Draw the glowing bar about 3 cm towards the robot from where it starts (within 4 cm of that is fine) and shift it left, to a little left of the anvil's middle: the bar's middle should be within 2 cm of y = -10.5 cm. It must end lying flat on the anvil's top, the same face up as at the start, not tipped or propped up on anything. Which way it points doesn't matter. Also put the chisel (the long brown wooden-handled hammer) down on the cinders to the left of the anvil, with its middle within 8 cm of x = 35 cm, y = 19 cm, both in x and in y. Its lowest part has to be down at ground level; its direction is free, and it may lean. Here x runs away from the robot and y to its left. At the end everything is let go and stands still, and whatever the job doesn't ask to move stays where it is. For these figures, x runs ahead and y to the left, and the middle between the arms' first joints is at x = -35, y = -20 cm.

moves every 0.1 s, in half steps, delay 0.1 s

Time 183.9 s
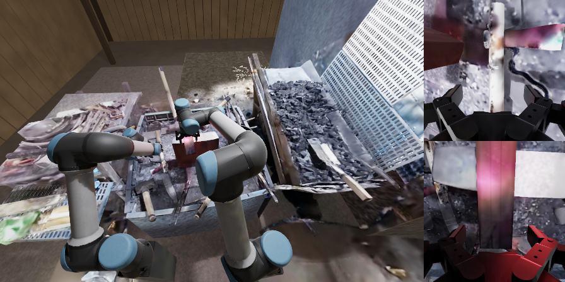C549 R461704426500600500598500522085 L395757441534593513413536466085

done
